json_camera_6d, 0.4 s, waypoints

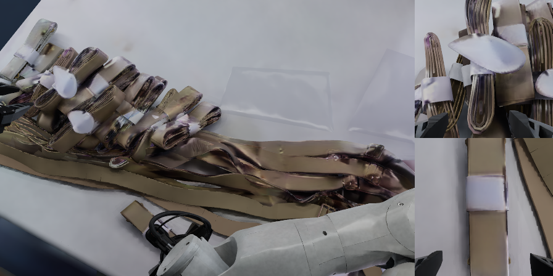R -62 231 789, -23 14 96, 66 -70 26, 65. L -387 -80 808, 52 -20 83, 68 69 -26, 45. Camera 924, 0 -35 -94
{"right": {"position": [-0.062, 0.231, 0.789], "rotation": [-0.714, -0.696, -0.071, 0.661, -0.705, 0.257], "gripper": 0.065}, "left": {"position": [-0.387, -0.080, 0.808], "rotation": [0.515, -0.699, -0.495, 0.680, 0.686, -0.261], "gripper": 0.045}}

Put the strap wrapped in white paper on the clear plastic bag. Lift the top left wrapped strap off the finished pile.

{"right": {"position": [-0.083, 0.234, 0.864], "rotation": [-0.731, -0.679, -0.071, 0.642, -0.719, 0.266], "gripper": 0.064}, "left": {"position": [-0.352, -0.092, 0.868], "rotation": [0.531, -0.689, -0.493, 0.663, 0.700, -0.263], "gripper": 0.044}}
